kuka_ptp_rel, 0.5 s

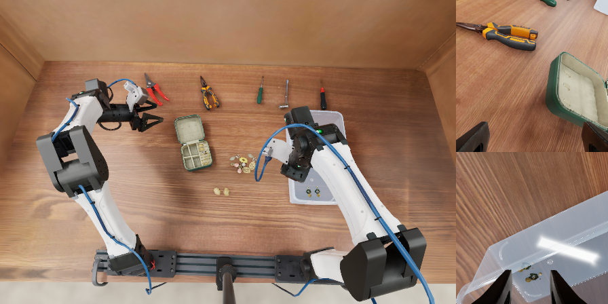R joints 15 87 71 -69 3 -51, 273 -187 139, 8 -3 -100, 91 -41 9, 28. L joints 18 131 99 -52 60 71, 471 255 95, 33 -81 -48, -86 -47 19, 68. Camera 31 -4 857, 37 1 -93, 3 -100 0

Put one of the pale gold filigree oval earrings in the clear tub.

R: PTP_REL {A1 11.21, A2 14.17, A3 0.65, A4 14.39, A5 2.06, A6 -44.68}
R: GRIP(27.4)
L: GRIP(68.8)
